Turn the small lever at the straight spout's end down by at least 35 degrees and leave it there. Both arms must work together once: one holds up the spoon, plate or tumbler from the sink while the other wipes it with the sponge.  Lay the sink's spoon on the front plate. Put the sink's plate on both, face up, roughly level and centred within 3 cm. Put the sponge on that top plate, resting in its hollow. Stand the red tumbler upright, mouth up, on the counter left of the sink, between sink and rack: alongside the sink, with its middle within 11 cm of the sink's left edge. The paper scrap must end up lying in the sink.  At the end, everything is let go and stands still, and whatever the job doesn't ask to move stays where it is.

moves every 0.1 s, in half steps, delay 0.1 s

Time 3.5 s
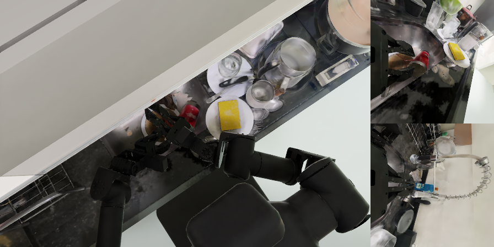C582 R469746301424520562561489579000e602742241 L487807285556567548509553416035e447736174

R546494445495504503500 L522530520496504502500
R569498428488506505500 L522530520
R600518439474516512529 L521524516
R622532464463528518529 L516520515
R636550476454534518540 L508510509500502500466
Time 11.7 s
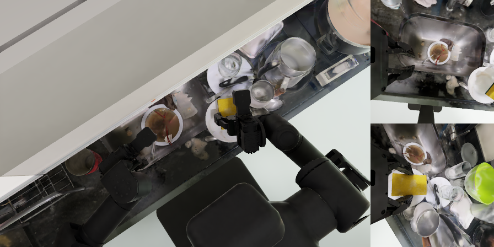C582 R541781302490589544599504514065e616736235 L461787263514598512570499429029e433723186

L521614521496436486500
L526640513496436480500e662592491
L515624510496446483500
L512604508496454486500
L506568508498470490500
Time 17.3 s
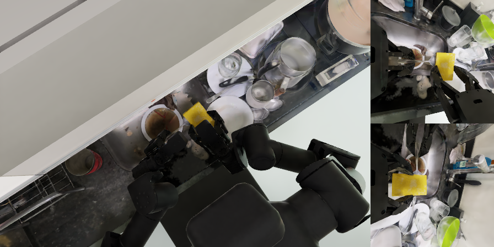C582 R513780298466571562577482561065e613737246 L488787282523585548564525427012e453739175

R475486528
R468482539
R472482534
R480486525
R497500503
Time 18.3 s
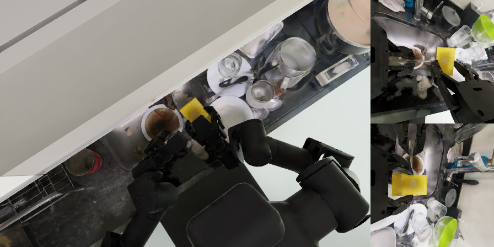C582 R511780300466570563577483561065e610738247 L488787282522585548564525427012e453739175

R504506496
R491498510
R476488527
R468482539
R472482534
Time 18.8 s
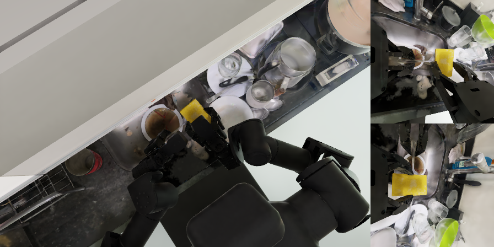C582 R509780301466571562577483562065e610738247 L488787282522585548564525427012e453739175

R482486524e468512503
R499500504e491504492
R511508488
R525518472
R534526461
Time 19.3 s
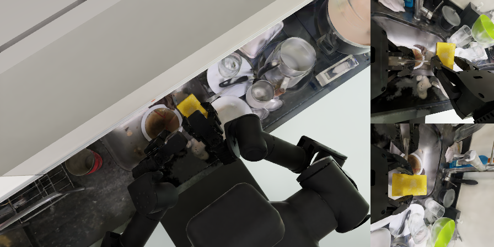C582 R508778304466570563577483561065e606740247 L488787282522585548564525427012e453739175

R530524466
R523518475
R504506496
R489498509
R476488527
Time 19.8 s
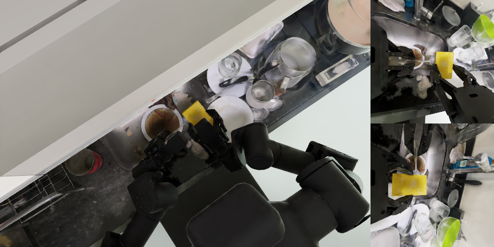C582 R512781299466571562577483561065e612738245 L488787282522585548564525427012e453739175

R468482539
R472482534
R482486524
R497480503
R511470491
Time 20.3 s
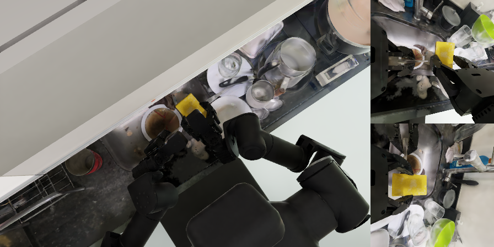C582 R507778305466571562577482561065e605740248 L488787282522585548564525427012e453739175

R536462481
R558464477
R581472478
R591480479
R573490484
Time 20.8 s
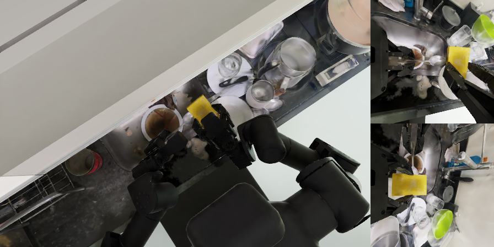C582 R518768301466570563577483561065e613737244 L488787282522585548564525427012e453739175

R549498487
R522500493
R508502497
hold
hold
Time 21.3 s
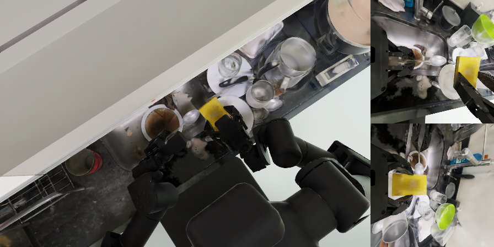C582 R526767299466571562577483561065e624731241 L488787282522585548564525427012e453739176

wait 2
R517496502499506501490
R532490507497510503490
R565480514495524506490 L519500503496504502490
R593472521492536509490 L537500506490510502490
R613470523491542510490 L569498516482520503490
R620468524491546510490 L584496523476526506490
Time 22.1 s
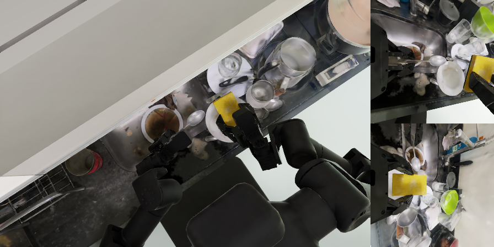C582 R541762303474571565588491546065e630727233 L494787282525587542560520422012e454738183

R608474520492540509490 L594490530476528506490
R590478518493534507490 L590492531475526507490
R562486512495524503490 L574494525481522507490
R540490509499514501490e512482487 L555496522486518507490e538474571
R517494505499506501490e511486494 L535506512489512504490
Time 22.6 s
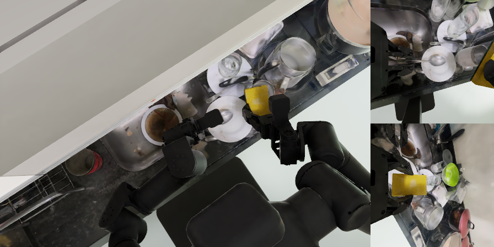C582 R562756307488574566598500519065e635719220 L516786287528595516540504409012e460732211

R508500499 L523512510493506502490
L512522505
L510526504
L507526501
L504522501
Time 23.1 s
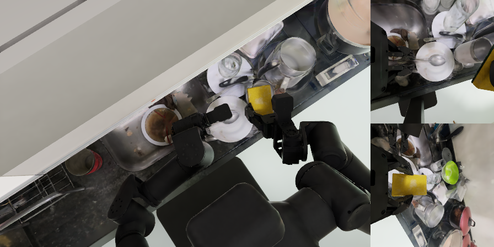C582 R563756307488574566598500517065e637718220 L521790289527596511536501407012e465731216

L501514501500500500520
L500506500500500500520
L500502500500500500517
L500502500499500499507
hold
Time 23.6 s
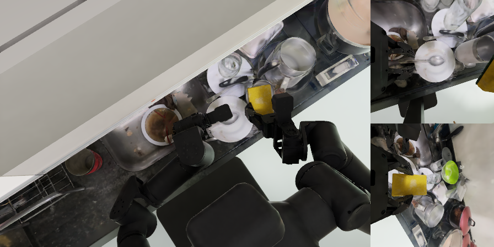C582 R563756307489574566598500517065e636718220 L522792289527596511536500407029e466732215

hold
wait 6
L496484499
L491470498
L473462497504506504500
L458464493509510505500
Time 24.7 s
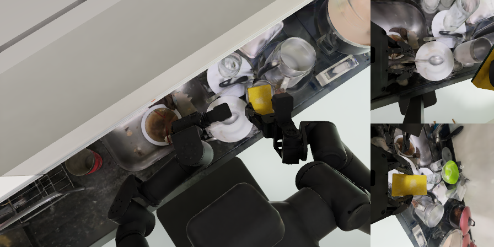C582 R563756307489574566598500517065e636718220 L521789288528595510535500406030e463731214

R482502500 L424482489516522509500
R465506501497498500490 L400498484522532511500
R418512502493494499490 L377506479525536514507
R386516506491492498490 L375506475525540514507e390468401
R358516510492484506490e508442769 L372516475526540515509
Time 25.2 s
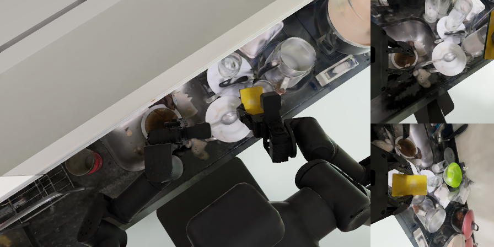C582 R554759307490577562599499517065e632723233 L499786285524595520508519402033e444727201

R411506507496490499490e538340795 L420512488516520509506
R424518510494486492490e484334784 L421518484516522509500
R465520515496492486490e455352717 L454510492513520506500
R492508527503504484490e448364662 L460510488
R458516535500502484490e398388655 L466534494512516505500
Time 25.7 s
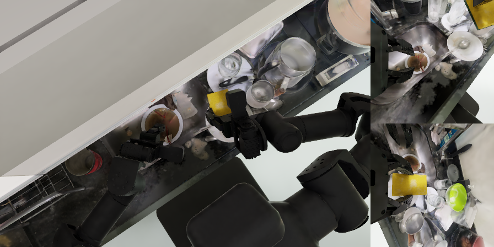C582 R530761304481582554596505527065e626708280 L480790281522593529486533407040e429720185

R416530538495500485490e346414647 L430570489522532511500
R387560544492496485490e330450620 L421610478515528513500
R366582549492490485490e326474592 L449620485512524511500
R376598550492486488490e353498554 L471606488509518508500
R402598536491486495490 L479592487506514505500
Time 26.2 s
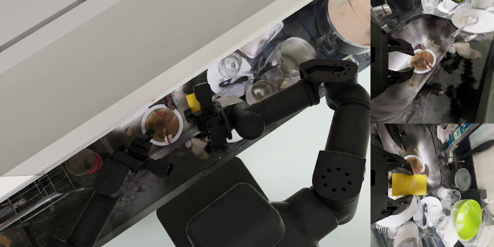C582 R510777308486588545595499530065e601700301 L468809281523589540463546419040e427718180

R436616515486490495490 L488562492504510504500
R448626507484490494490 L490540494502506504500e513514503
R466634502485492492490 L497516497e508510499
R477636501487492494490 L499506499
R491624495490494494490
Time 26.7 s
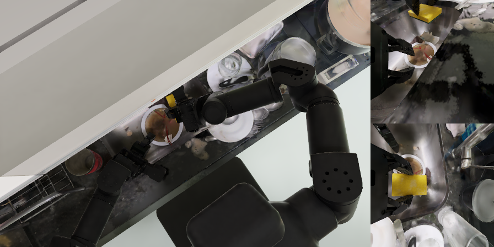C582 R494807314485593533592500539065e581707301 L466821279523588541456547423040e429721182

R501606496494496495490e464550465
R501574493494496498490e478540470
R505550488494500498490
R501522493
R498508493
